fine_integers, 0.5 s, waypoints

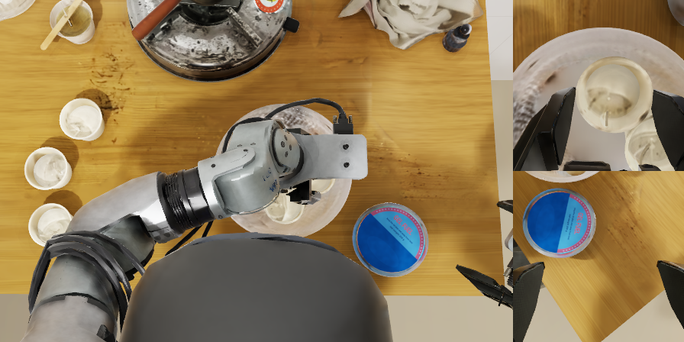R 148 -245 128, 37 56 -74, 83 -56 0, 82. L 229 -56 45, 1 -41 -91, -100 -4 0, 55. Camera 105 13 774, 17 1 -99, 4 -100 0
14786,-24477,12790,-23439,-12451,-8956,8153,22873,-5565,4474,20245,-19497,4375,5474

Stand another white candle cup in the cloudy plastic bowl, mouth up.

14777,-24478,12783,-23437,-12460,-8950,8180,22775,-5551,4423,20252,-19500,4365,7050
